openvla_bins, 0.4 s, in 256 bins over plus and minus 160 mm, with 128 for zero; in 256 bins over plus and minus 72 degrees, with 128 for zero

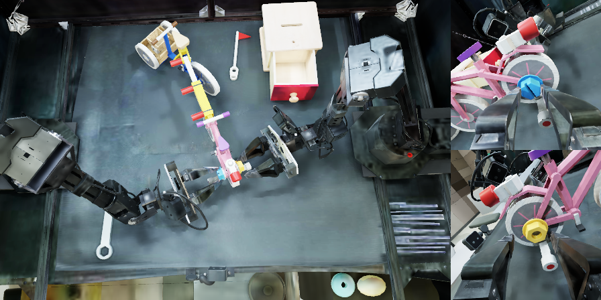R 49 42 871, -92 38 -11, -35 -65 67, 45. L -22 63 863, 92 -37 12, 34 92 21, 23. Camera 914, -1 -30 -95

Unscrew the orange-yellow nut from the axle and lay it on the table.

128 128 128 125 128 129 193 128 128 128 128 128 128 0
